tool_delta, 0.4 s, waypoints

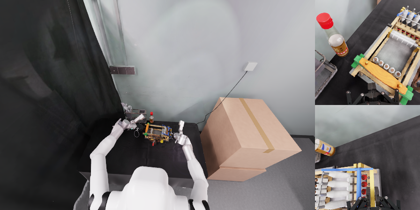R 168 1115 672, -25 70 67, 89 44 -13, 8. L -115 1095 712, 63 69 36, 50 -1 -86, 0. Camera 1213, 2 73 69, 100 -3 0

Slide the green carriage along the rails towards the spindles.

R502499498491500493492 L502501502500500500500
